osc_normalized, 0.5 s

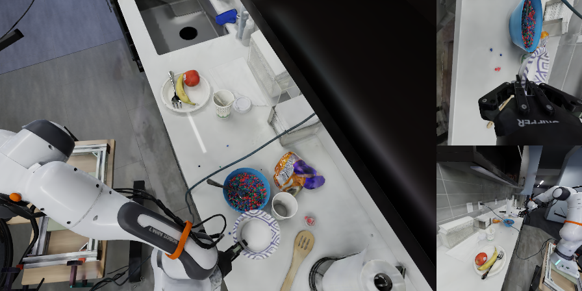R 629 -254 112, 62 44 -65, 55 35 76, 13. Camera 553 -354 1067, 2 44 -90, 100 -7 -1

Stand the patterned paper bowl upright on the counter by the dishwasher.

[-0.180, 0.321, 0.171, 0.001, 0.002, 0.044, 0.72]
